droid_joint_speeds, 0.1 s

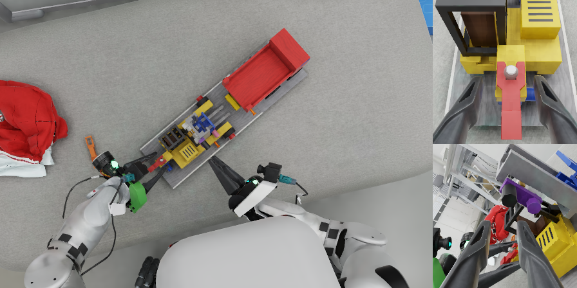R joints -15 -23 61 -3 81 -1 -37, 247 -11 118, 88 47 1, 25 -44 -87, 19. L joints -49 47 -84 15 -46 -18 -12, 276 110 60, 40 -77 -50, -89 -46 0, 36. Camera 204 9 1023, 9 -3 -100, -22 -97 1

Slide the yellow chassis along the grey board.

[0.00, 0.00, 0.00, 0.00, 0.00, 0.00, 0.00, 0.51, 0.00, -0.01, 0.00, 0.00, 0.00, 0.01, 0.00, 0.17]
